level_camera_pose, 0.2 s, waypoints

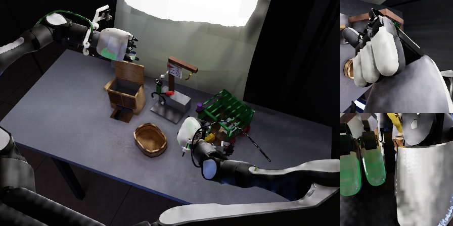R 114 802 531, 27 92 29, 54 11 -83, 17, tips 31 94 75, 35 54 80, 26 77 6, 42 73 -5, 58 70 -17. L -155 644 793, 16 91 39, 93 -1 -36, 39, tips 18 -101 73, 21 -41 88, 10 -74 11, 26 -74 1, 43 -74 -10. Camera 880, 0 77 63, 100 0 0
R528700383527592529554511417017t500500500i500500500m500500500r500500500l500500500 L461661448516591539593499464039t500500500i500500500m500500500r500500500l500500500

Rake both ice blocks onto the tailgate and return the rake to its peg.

R520701376525593528555510417000i500499500 L461661448516591539593499464045t500501500i500499500
